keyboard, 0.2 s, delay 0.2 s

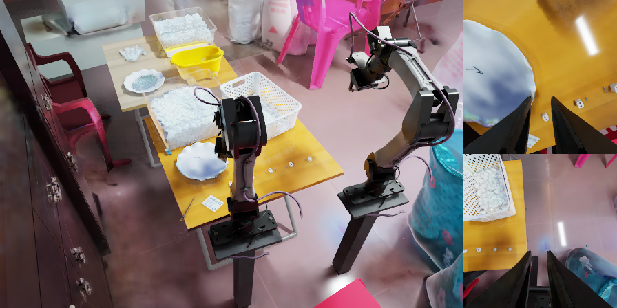R 419 732 1015, -17 87 45, 94 1 34, 23. L -9 939 871, 0 99 16, 99 2 -11, 29. Camera 991, 0 72 69, 100 1 0

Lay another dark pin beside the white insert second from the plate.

L> a26 f2 w11 k1 e8 j1 x1
